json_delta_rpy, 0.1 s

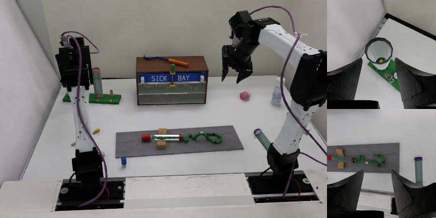R 300 -182 247, 54 15 -83, -1 -98 -19, 53. L 576 464 148, 78 49 -38, 52 -85 -3, 62. Camera -765 120 822, 83 -5 -55, -5 -100 0

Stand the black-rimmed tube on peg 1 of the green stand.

{"right": {"grip": 0.57}, "left": {"position": {"x": 1.5, "y": 1.0, "z": -1.6}, "rotation": {"roll": 0.1, "pitch": 0.1, "yaw": 0.0}, "grip": 0.64}}
